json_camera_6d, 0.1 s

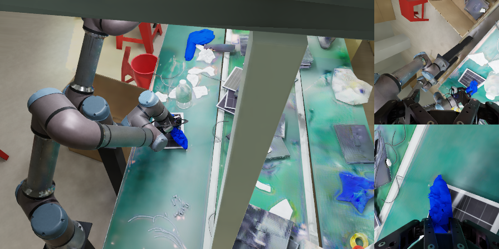R -62 31 1568, 34 45 82, -86 51 8, 32. L -203 -504 1559, -36 93 -5, 75 32 57, 87. Camera 1320, 0 -61 -79
{"right": {"position": [-0.062, 0.031, 1.568], "rotation": [0.381, 0.733, -0.564, -0.859, 0.507, 0.079], "gripper": 0.032}, "left": {"position": [-0.203, -0.504, 1.559], "rotation": [-0.549, -0.171, 0.818, 0.753, 0.325, 0.572], "gripper": 0.087}}

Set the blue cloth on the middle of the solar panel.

{"right": {"position": [-0.064, 0.029, 1.571], "rotation": [0.380, 0.733, -0.565, -0.858, 0.507, 0.080], "gripper": 0.000}, "left": {"position": [-0.203, -0.504, 1.559], "rotation": [-0.550, -0.170, 0.818, 0.753, 0.324, 0.573], "gripper": 0.087}}
